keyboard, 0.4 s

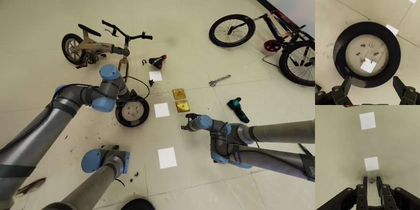R 275 794 93, 0 100 0, 100 0 1, 23. L -192 604 258, 0 100 0, 80 0 60, 88. Camera 807, 3 93 37, 100 -3 0

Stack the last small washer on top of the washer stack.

R> x23
